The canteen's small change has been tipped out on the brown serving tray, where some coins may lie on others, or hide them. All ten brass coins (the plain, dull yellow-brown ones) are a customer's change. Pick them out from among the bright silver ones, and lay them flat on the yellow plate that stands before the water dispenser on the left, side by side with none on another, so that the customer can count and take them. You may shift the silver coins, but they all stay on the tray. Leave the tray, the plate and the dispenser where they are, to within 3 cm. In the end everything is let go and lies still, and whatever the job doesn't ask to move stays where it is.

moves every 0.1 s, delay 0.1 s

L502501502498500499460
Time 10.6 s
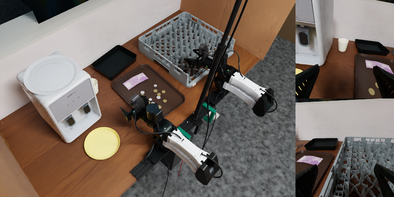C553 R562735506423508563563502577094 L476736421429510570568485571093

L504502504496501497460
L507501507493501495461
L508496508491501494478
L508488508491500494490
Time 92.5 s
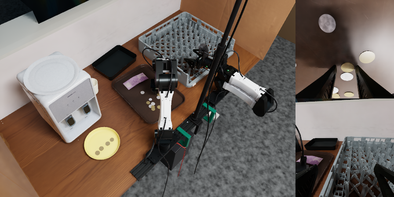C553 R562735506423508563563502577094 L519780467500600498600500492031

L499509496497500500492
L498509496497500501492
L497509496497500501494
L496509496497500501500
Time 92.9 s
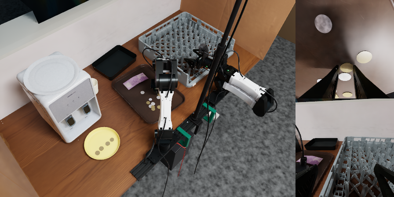C553 R562735506423508563563502577094 L519780467501600498600499492023

L496509496497500501500
L496509496497500502500
L497500499500500501506
L497492502503500501500
L497483505505500501500
L497475507508500501500
L497468509510500501500
L497466510510500501500
L497475507507500501500
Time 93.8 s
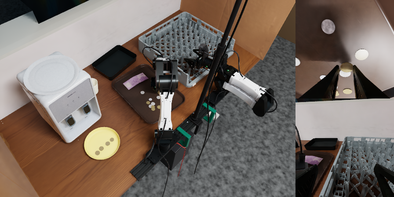C553 R562735506423508563563502577094 L519775469501600503600499492023

L497483504505500501500
L497487503504500501500
L497487503503500501500
L497488503503500501500
L497488503503500501500
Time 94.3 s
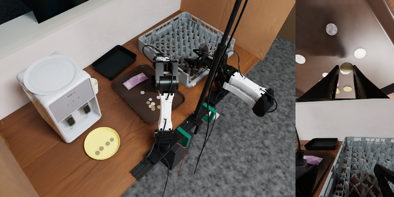C553 R562735506423508563563502577094 L519773469501600506600499492023

L497489503503500501500
L497492502
L498496501
L498499500
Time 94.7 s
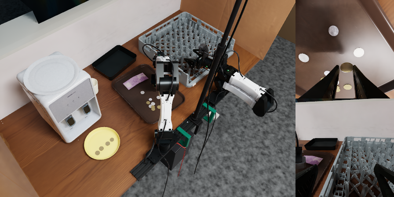C553 R562735506423508563563502577094 L519770470501600508600500492023

L498499501
hold
hold
hold
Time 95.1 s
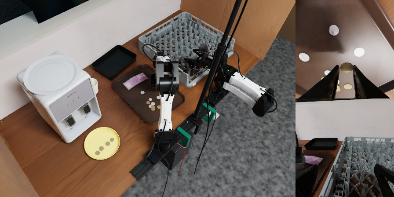C553 R562735506423508563563502577094 L519770470501600508600500492023

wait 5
L496498496
L491497491
L481497480
L473500468497499500500
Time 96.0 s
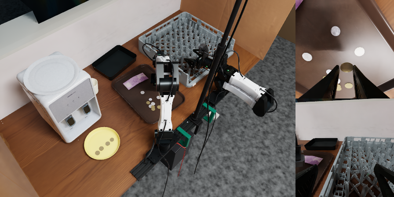C553 R562735506423508563563502577094 L518768470500599510600501491023

L477504471496499500500
L479506470496501500500
L478506465496502500500
L478506465496501500500
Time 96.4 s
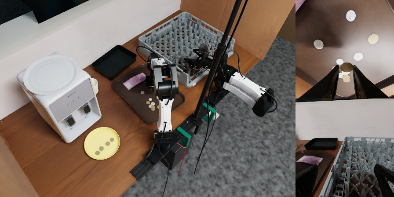C553 R562735506423508563563502577094 L510766462499600510600502493023

L477506465497501500500
L477507462496502500500
L478508462496502500500
L478508462496502500500
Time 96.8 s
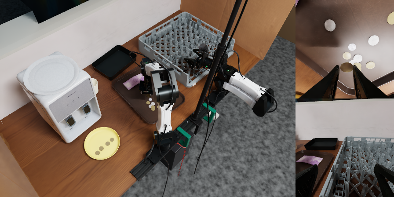C553 R562735506423508563563502577094 L500765451498600509600503494023

L478509460496502500500
L479510461496502500500
L480510460496502500500
L480510459496503500500
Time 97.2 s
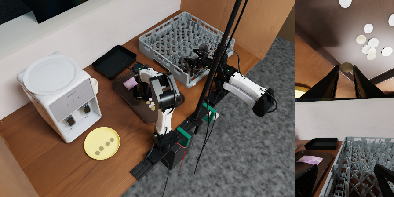C553 R562735506423508563563502577094 L493765442497600508600504494023

L484509466496503499500
L484509465496503499500
L483510462496503499500
L490511468496503498500
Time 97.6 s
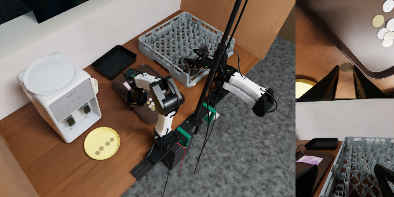C553 R562735506423508563563502577094 L484765431495600508600506495023

L490510469496503498500
L488510466496503498500
L485510461496502498500
L486510462497503497500
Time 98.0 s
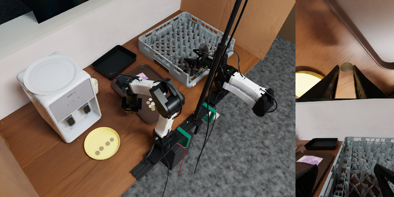C553 R562735506423508563563502577094 L478765423493600507600507495023

L487511464497504497500
L487511465497504497500
L486511467497504497500
L485511469497504497500
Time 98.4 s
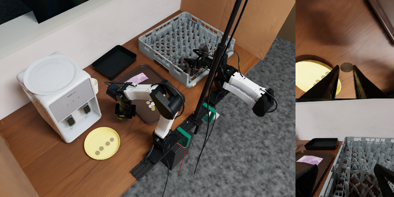C553 R562735506423508563563502577094 L470765412492600505600508496023

L483511471497504497500
L479511472498504497500
L473510474498504497500
L468507475499504499500
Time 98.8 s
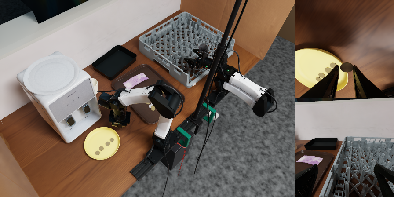C553 R562735506423508563563502577094 L462766401493600502600507496023

L465507476499504499500
L465508476499504499500
L474509483499504498500
L474509482500503498500
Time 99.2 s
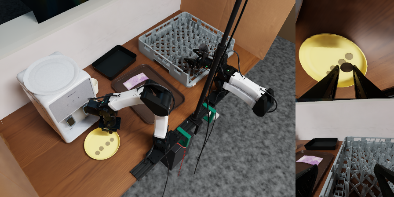C553 R562735506423508563563502577094 L452766394492600501600508494023

L471509480500503499500
L470510478
L471514478
L471517479500502498500
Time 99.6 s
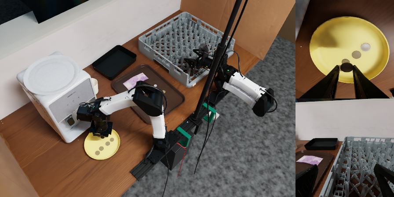C553 R562735506423508563563502577094 L442766387490600500599510493023

L473519481
L483517488
L488520491
L491522493
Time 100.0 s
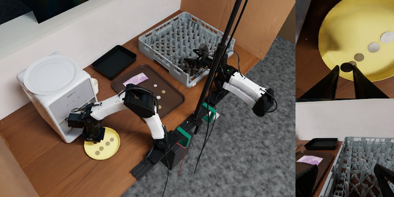C553 R562735506423508563563502577094 L434769381490600500599510492023

L491524493
L494524493501500497500
L494521495
L497518496
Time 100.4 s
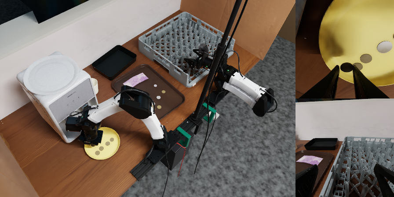C553 R562735506423508563563502577094 L431773379490599499599510491023

L498518497
L499519497
L499521497
L501522497501499497500
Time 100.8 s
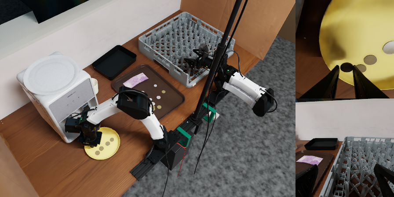C553 R562735506423508563563502577094 L429774379489599499599511491023

L503520497501499497500
L505518497501499496500
L507517497501499495500
L507517498501499495500
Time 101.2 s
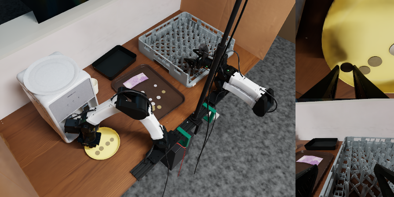C553 R562735506423508563563502577094 L428775379488599499599512491023

L507517498501499495500
L507517498501499495500
L506514499501499496514
L505508500501500498509
L504505501
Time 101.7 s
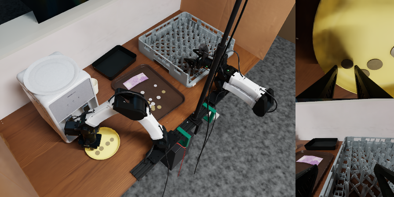C553 R562735506423508563563502577094 L429778378491600499599509492031

L504504501
L503502501
L502502501
L501501501
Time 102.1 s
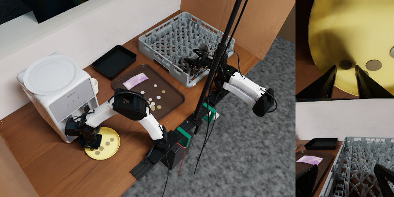C553 R562735506423508563563502577094 L429779378491600499599508492032

hold
hold
hold
hold
